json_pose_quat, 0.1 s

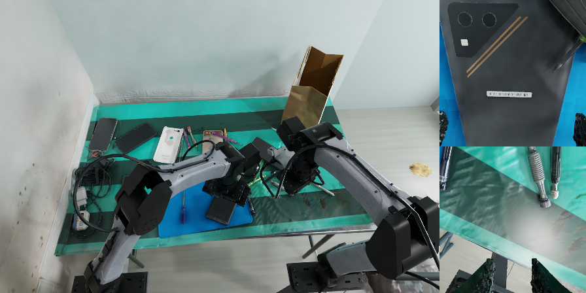R 222 -227 137, 0 -1 -100, 52 -86 1, 30. L 248 -36 27, -2 2 -100, -44 -90 -1, 93. Camera -109 5 864, 56 -3 -83, -6 -100 0
{"right": {"position": [0.222, -0.227, 0.137], "rotation": [0.004, 0.963, 0.268, -0.003], "gripper": 0.030}, "left": {"position": [0.248, -0.036, 0.027], "rotation": [0.007, -0.975, 0.224, 0.010], "gripper": 0.093}}

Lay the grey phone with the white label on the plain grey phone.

{"right": {"rotation": [0.004, 0.963, 0.268, -0.002]}, "left": {"position": [0.248, -0.036, 0.018], "rotation": [0.006, -0.974, 0.224, 0.009], "gripper": 0.094}}
